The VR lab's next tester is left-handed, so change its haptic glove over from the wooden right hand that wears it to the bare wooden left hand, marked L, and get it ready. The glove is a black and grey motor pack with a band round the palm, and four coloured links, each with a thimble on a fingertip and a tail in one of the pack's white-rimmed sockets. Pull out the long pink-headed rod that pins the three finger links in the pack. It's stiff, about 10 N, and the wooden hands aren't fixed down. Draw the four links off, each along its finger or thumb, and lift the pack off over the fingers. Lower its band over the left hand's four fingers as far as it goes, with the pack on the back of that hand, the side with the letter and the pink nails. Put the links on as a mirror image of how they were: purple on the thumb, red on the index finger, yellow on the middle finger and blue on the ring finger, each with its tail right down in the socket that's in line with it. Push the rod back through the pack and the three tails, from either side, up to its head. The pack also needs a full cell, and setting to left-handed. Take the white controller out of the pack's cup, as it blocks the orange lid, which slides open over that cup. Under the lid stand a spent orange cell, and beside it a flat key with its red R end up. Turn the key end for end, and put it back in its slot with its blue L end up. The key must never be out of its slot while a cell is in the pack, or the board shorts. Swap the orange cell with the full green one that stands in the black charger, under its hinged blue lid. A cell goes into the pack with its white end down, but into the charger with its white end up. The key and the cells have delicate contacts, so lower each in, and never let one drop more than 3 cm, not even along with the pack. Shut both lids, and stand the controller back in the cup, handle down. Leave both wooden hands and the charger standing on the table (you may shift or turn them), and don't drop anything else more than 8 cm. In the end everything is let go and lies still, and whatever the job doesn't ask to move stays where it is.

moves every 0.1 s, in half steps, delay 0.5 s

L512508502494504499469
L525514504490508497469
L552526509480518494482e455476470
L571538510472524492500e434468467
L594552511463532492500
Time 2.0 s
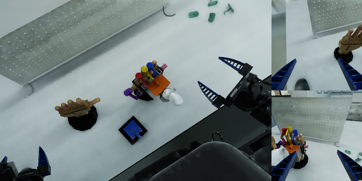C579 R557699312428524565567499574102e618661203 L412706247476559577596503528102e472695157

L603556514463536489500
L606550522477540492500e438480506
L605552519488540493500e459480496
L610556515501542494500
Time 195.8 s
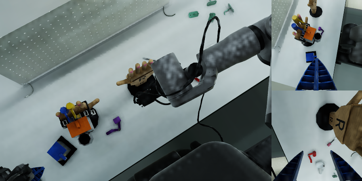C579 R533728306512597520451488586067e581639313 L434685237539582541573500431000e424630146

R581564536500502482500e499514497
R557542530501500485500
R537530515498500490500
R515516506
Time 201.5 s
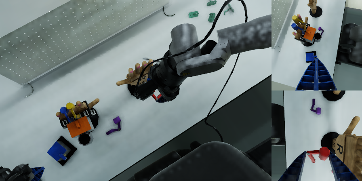C579 R510720294470592477446503584053e592632312 L434685237539582541573500431000e424630146

R380448480481498533500
R378446479481498533500
R392458482482498529500
R403466483484498526500e440562484
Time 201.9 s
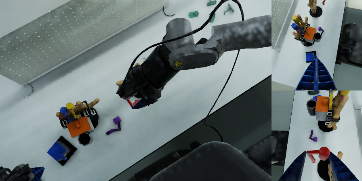C579 R488708288448577463444502582053e587638312 L434685237539582541573500431000e424630146

R433488490488498519500e457554484
R455504492492500511500
R480514496495502504500
R493512496
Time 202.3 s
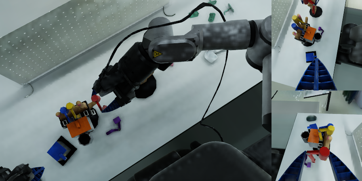C579 R465698284434558453441499581053e577647312 L434685237539582541573500431000e424630146

R498508499
hold
R496498498
hold
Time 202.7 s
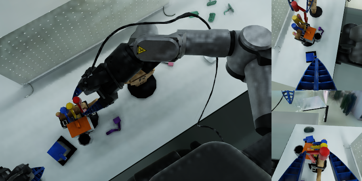C579 R455698282430550449441498581053e570654310 L434685237539582541573500431000e424630146

hold
R498502499
R498504499
R498506499500498500500
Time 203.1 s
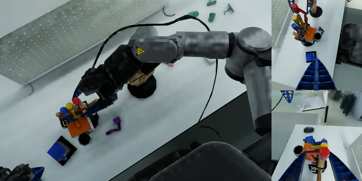C579 R455699282429549449441499581053e570656309 L434685237539582541573500431000e424630146

R498506499
R498506499
R499506497
R501508498501500503500
R501508498
R501506498
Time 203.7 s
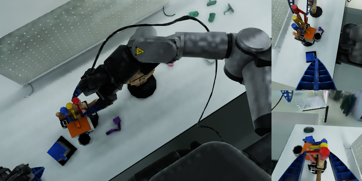C579 R455700282430549449440498580053e569656309 L434685237539582541573500431000e424630146

R498506499
R498508499
R500508500
R500506500
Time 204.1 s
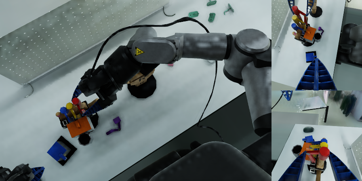C579 R455702282429549449440497580053e569657309 L434685237539582541573500431000e424630146

R500508500
R501508498
R501510498
R500506500
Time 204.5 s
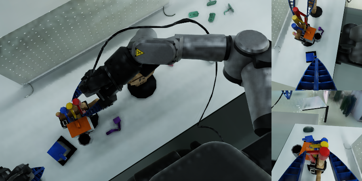C579 R454703282429549449440497580053e569658308 L434685237539582541573500431000e424630146

R500506500
R500508500
R502510501
R502510501
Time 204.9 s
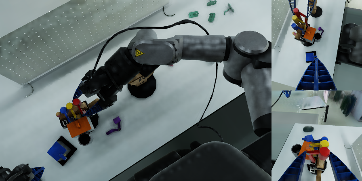C579 R454704282429549449440497580053e569659308 L434685237539582541573500431000e424630146

R502512501
R502516501
R503518499
R504518500
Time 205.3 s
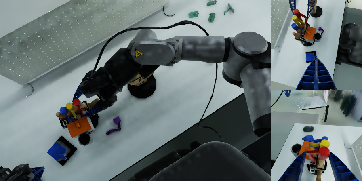C579 R454704282429548449440497580053e569659308 L434685237539582541573500431000e424630146

R503510499
R503508499
R503508499
R503510499
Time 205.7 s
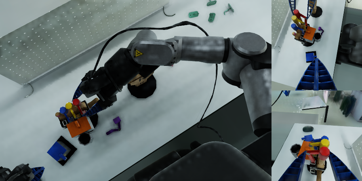C579 R454706282429548449441497580053e569660307 L434685237539582541573500431000e424630146

R503512499
R503510499
R503508499
R503504499
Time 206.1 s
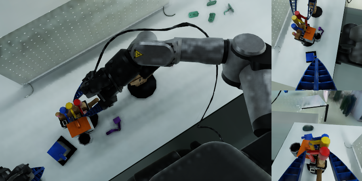C579 R454707282429548449441497580053e569661307 L434685237539582541573500431000e424630146

R503504499
R503504499
R503504499
R503504499
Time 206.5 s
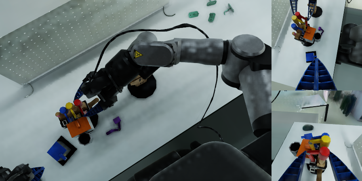C579 R454708282429548449440497580053e568661307 L434685237539582541573500431000e424630146

R503504499
R501504498
R501502498
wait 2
R501502498500498500514 L499508511505496496540
R501502498500498500512 L500516522507492490540
R502496501500500500507 L498534542513486480540
R503490504 L498546560518480471536
R511476510 L496562568518484466523
R515464515 L494566571519492469509
R507470513 L494546546512496481500
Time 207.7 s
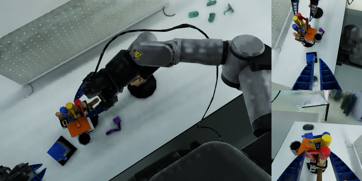C579 R455709282430549449440497580064e569661307 L434687239541580544574499433031e423631147

R520468513499504502500 L496546543512514490500
R537458515497510501500 L491562552515532492500
R563474517496522503500 L491572561513546500500
R581498509496528503500 L491568561511554508500
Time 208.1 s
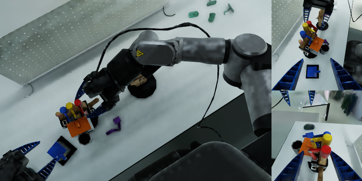C579 R457706283430549449440498580064e571660308 L434698253551563559580492440066e420637153

R603532502495534502500 L491554561508546515500
R608546501495540502500 L495546561503534520500
R614560506496536500500 L498530546500518518500
R609560517499528502500e607502430 L502518535497506514500
